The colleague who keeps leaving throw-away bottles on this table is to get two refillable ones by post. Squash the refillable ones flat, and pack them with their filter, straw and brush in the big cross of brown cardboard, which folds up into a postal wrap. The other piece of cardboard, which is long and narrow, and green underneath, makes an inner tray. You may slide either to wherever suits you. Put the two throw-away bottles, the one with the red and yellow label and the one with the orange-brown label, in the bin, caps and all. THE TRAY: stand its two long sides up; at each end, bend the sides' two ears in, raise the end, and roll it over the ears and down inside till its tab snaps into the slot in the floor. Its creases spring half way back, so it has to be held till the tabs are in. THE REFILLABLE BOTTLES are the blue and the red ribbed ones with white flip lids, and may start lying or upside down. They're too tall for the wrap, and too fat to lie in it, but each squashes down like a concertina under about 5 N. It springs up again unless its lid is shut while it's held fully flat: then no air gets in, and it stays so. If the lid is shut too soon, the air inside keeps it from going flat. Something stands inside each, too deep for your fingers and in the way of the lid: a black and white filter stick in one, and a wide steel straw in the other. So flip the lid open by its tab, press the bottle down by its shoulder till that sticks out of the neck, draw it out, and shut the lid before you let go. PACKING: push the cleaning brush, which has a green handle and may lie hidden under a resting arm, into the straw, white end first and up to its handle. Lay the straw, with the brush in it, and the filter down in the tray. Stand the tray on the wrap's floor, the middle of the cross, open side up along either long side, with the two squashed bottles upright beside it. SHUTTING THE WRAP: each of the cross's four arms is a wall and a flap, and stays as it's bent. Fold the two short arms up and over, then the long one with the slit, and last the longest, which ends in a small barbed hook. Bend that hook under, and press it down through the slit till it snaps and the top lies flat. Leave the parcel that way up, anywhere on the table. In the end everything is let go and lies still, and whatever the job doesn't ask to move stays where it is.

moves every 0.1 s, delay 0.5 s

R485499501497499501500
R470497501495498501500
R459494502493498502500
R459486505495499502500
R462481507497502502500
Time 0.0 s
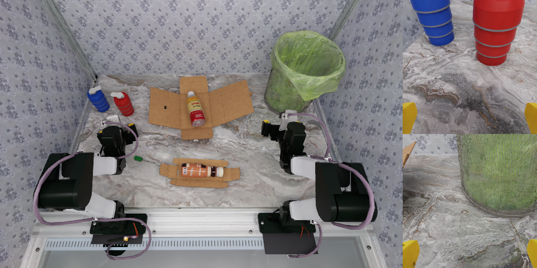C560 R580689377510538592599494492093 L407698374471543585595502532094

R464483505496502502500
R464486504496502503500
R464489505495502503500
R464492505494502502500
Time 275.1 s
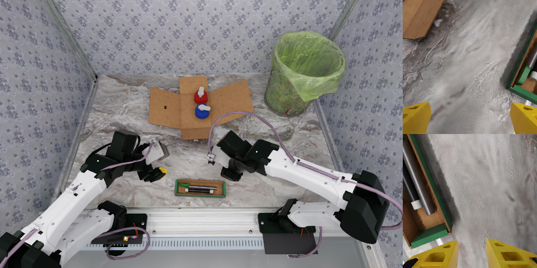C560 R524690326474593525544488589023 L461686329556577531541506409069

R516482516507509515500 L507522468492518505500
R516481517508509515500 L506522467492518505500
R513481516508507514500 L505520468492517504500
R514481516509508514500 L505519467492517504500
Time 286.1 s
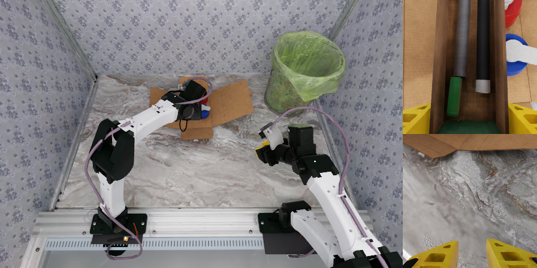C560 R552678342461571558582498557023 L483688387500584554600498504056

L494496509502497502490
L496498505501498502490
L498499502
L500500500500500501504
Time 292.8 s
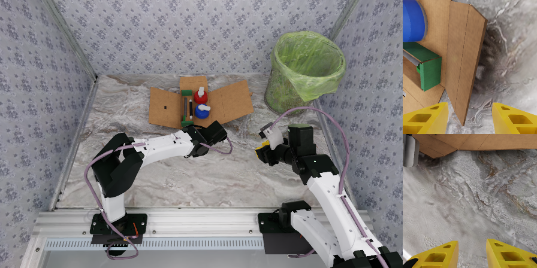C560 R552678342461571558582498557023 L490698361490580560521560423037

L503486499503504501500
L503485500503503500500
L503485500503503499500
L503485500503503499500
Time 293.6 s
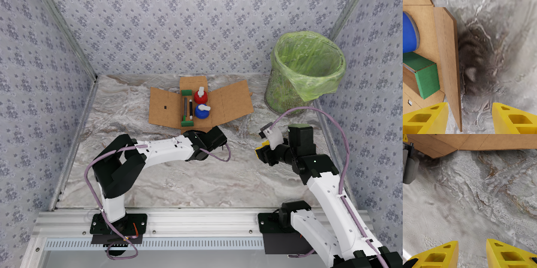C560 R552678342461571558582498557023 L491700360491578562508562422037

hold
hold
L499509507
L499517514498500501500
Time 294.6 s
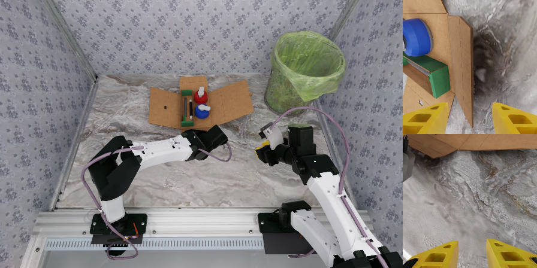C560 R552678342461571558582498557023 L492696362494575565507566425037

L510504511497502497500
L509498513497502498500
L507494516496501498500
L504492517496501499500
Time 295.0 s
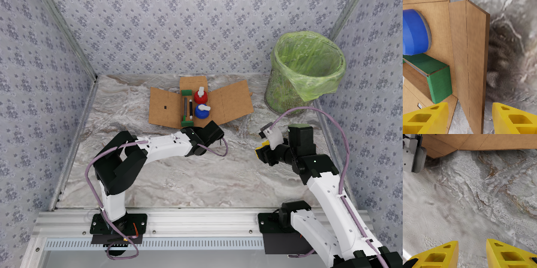C560 R552678342461571558582498557023 L489701368490575565506566425037

L501494517493501500500
L500497516490501501500
L500503511491501501500
L500512505491501502500
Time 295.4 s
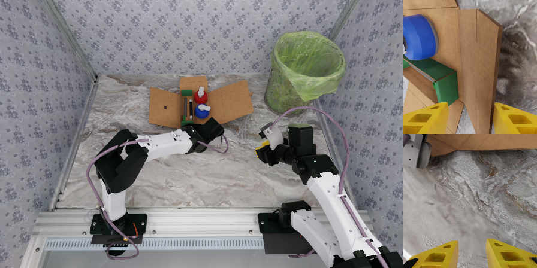C560 R552678342461571558582498557023 L491697371493575566506567426037

L500527495493501503500
L500533492495501503500
L501537490496501502500
L499538495496501502500
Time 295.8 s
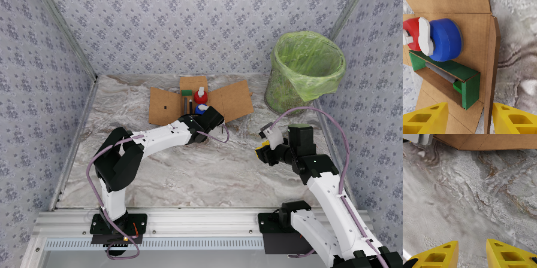C560 R552678342461571558582498557023 L492690377494575566509566426037

L502531501
L505526506
L503527507
L501530506497500501500
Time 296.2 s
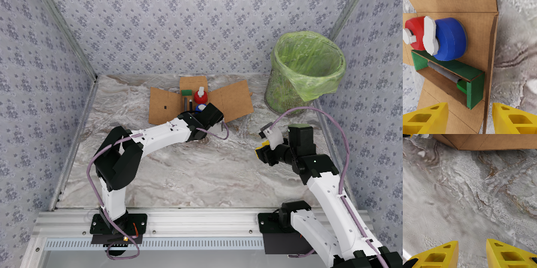C560 R552678342461571558582498557023 L490693376493576565507565424037

L500531506496500502500
L500529504496500502500
L499527503496500502500
L499523503496500501500
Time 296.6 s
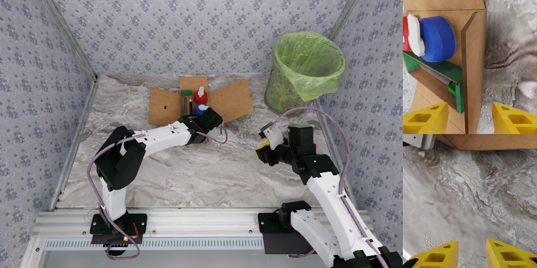C560 R552678342461571558582498557023 L491695376494575565507566425037

L499521503497500501500
L498522502496500501500
L498522502496500501482
L498520501496500501482
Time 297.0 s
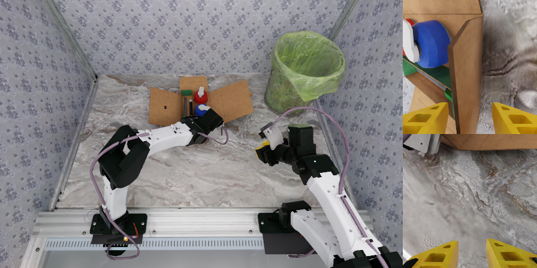C560 R552678342461571558582498557023 L492698377494575565506566425037

L499514499497500500491
L501506498
L502502498
L502501498
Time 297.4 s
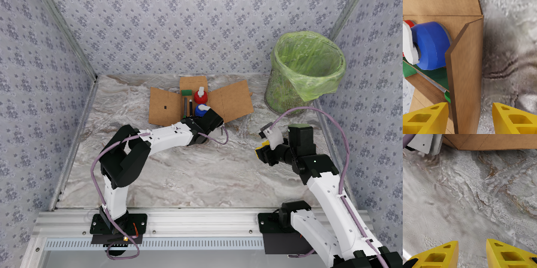C560 R552678342461571558582498557023 L492700378494576565506566425028

L501501498499501500481
L501501499500500500481
L500501499499500501495
hold
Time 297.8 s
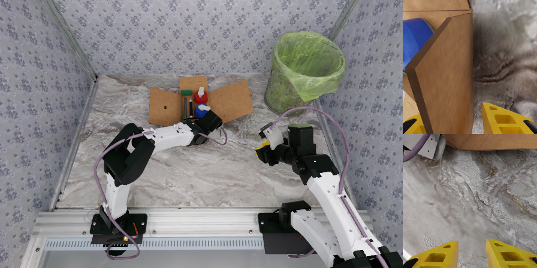C560 R552678342461571558582498557023 L491703378493577564506564423020

hold
hold
hold
hold
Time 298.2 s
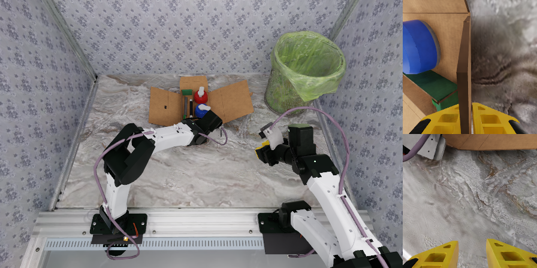C560 R552678342461571558582498557023 L491703378494577563507564423003

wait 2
R492495511494503503507 L501497487495501500499
R485489523489505507507 L502494474490501500499
R485487524489506507500 L502493473489501500499
R482489527488508509508 L502492463486502500499
R479491526486509510508 L502491454484503500499
R480491524488508509505 L501491455484503500499
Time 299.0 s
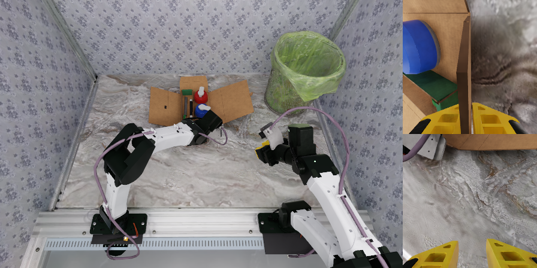C560 R552678342461572558582499557025 L491703378494577563507563423003

R477494527486509510509 L501490448481504500499
R475498526484510510509 L502490444479505499499
R477498524486508510505 L501490448481505499499
R476501524484509511510 L501490443480505499499
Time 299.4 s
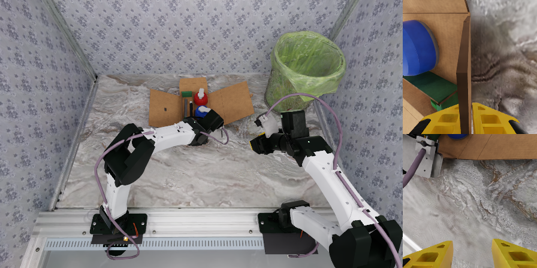C560 R546676351459577550585512552036 L492703374493581558509558419003

R475503524483510512509 L501490440478505499499
R477502520485508510505 L500490447480504499499
R476505521483509511510 L500490441478504499499
R476505523481510512510 L501490437476504499499
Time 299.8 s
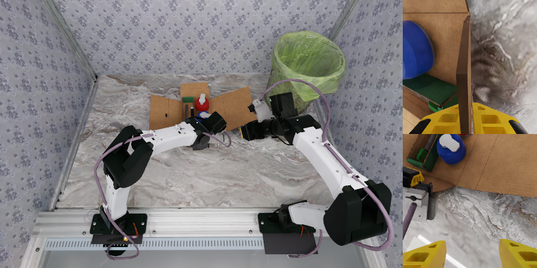C560 R540675362458580543588524542045 L494703365494588548508548413003

R480504518484508511505 L499490444479504499499
R481507519482508511510 L499491439477504499499
R481509520479508512510 L499491435475504499499
R481511530477509514508 L500491430473503499499
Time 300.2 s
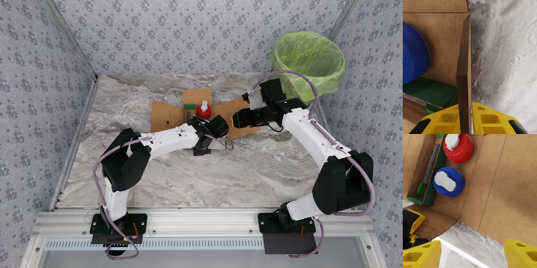C560 R535676370455582536589535530058 L495702356495593538506538408003

R484516528477509513500 L500491428472503499499
R490515516479508511500 L499491435475503499499
R494514511481507510500 L497492448479502499499
R495511508483506509500 L495492460484501499499
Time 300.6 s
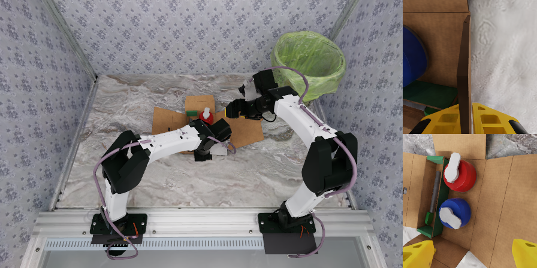C560 R529677379451582529587546517072 L497702347496596526504526404003

R495511508484505508500 L495492467486500499499
R496513506485504507500 L495492470488500499499
R496512503486504506500 L495492471488500499499
R497511500487503506500 L495492473489499499499
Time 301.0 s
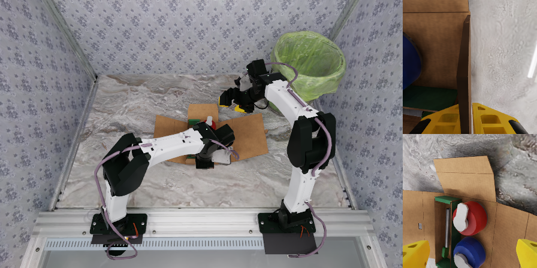C560 R525681389445581521583556502075 L499702336497599512501512401003

R497508497490502505500 L495492475490499499499
R498507496492502504500 L495492478492499499499
R499506495493501503500 L495495481493499499499
R499506495493501503500 L496498484494499499499
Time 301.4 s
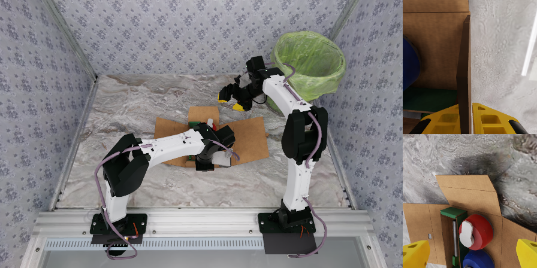C560 R524683394442580516580560494075 L498702334497600509501509400003

R499506495493501503500 L497501491497499499499
R499506496494501503500 L498503496
R499506497495500502500 L498503497
R499505497496500501500 L498503498
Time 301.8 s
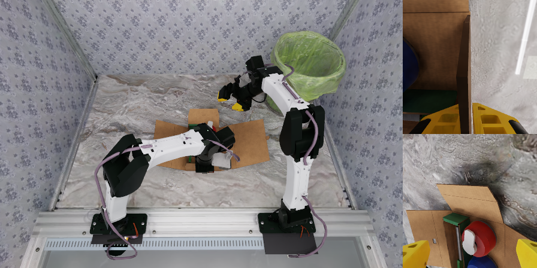C560 R524683395441579514579561491075 L498702330497600503501503400003

R499502498 L499503499
L499503499
L499503499
L500503500
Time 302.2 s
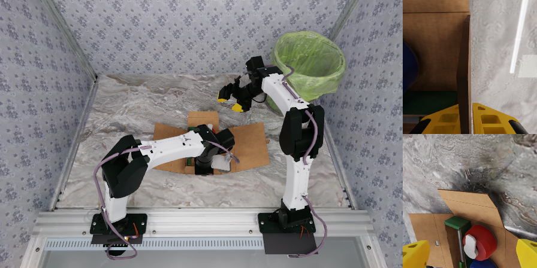C560 R523684394439579512578562488075 L498702328497600501500501400003

L500503500
L501503501
L501503501
R493513505 L501503502
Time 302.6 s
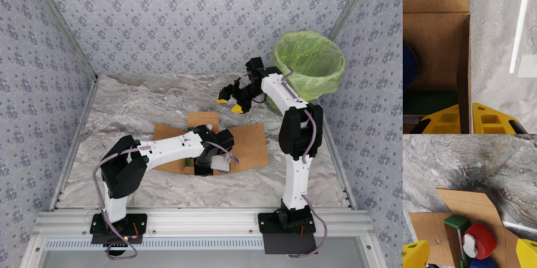C560 R523685393439579510577562486075 L497702328497600501500501400003

R487525510501501500500 L500503503
R485530512 L500503503
R481536514 L500503503
R479541513 L500503503
R483535510 L500503503
R487538506 L500503503
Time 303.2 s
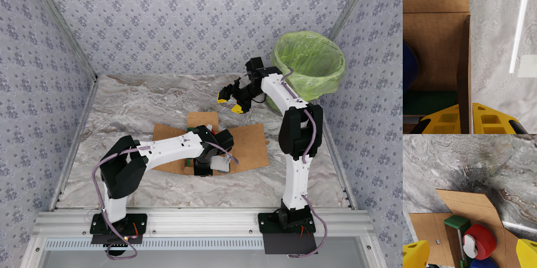C560 R523686394439579510577562485075 L497702328497600501500501400003

R490538504502501499500 L500503503
R493530503503501498500 L500503503
R495523503503501498500 L500503503
R488514503503501498500 L500503503
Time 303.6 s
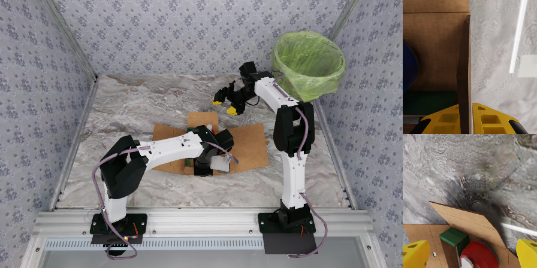C560 R517696397438578510576563485075 L497702328497600501500501400003

R482510503503500498500 L500503503
R475510502502500497500 L500503503
R472510503502500497500 L500503503
R481506506503501497500 L500503503
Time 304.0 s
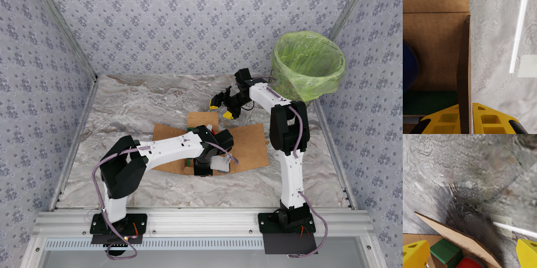C560 R515703398438578509576563484075 L497702328497600501500501400003

R491503508505502498500 L500503503
R496490506505502498500 L501503503
R494479504505502499500 L501503503
R492471497505501499500 L501503503
